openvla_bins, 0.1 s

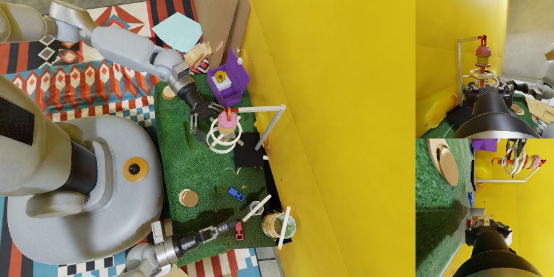R 81 263 729, 94 -33 11, -1 -34 -94, 19. L 40 0 711, 56 81 -18, -82 52 -25, 89. Camera 848, 0 -35 -94

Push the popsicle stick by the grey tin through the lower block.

132 127 130 128 128 128 48 128 128 128 128 128 128 197
